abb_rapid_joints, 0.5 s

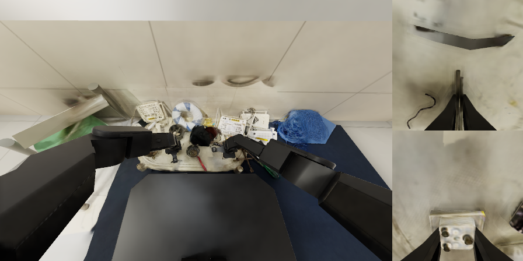R joints -29 20 63 -51 0 46 38, 461 -175 21, 0 0 -100, 100 1 0, 33. L joints 43 -17 -103 51 -59 -39 21, 483 173 12, 1 1 -100, -25 97 1, 7. Torso joints 322. Base. Camera 219 23 749, 51 1 -86, 0 -100 0
T_ROB_R: MoveAbsJ [-29.0,20.0,63.2,-51.4,-0.5,45.7,38.3], vmax, fine, tool0;
T_ROB_R: g_MoveTo 32.7;
T_ROB_L: MoveAbsJ [43.1,-17.1,-103.2,50.9,-59.0,-39.4,20.9], vmax, fine, tool0;
T_ROB_L: g_MoveTo 7.3;
Set_torso [322.1];
Set_base [0.0,0.0,0.0];

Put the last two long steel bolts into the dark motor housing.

T_ROB_R: MoveAbsJ [-26.1,20.6,57.2,-58.5,-10.4,42.8,56.7], vmax, fine, tool0;
T_ROB_R: g_MoveTo 0.0;
T_ROB_L: MoveAbsJ [44.3,-18.7,-98.8,55.7,-51.3,-48.3,21.1], vmax, fine, tool0;
T_ROB_L: g_MoveTo 0.0;
Set_base [-0.1,0.0,0.0];
